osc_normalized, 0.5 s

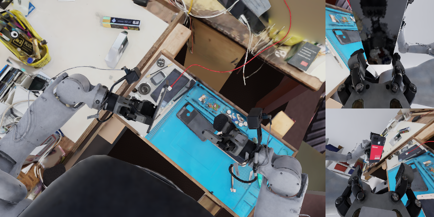R 385 -67 229, 15 98 -9, 68 -17 -71, 101. L 333 104 186, 17 -97 -19, -47 -24 85, 72. Camera 192 -13 1028, 21 11 -97, 47 -88 0

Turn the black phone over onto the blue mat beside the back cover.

[-0.008, 0.136, 0.003, 0.092, 0.068, 0.145, -0.65, -0.020, -0.263, -0.005, -0.161, -0.180, -0.182, 0.47]
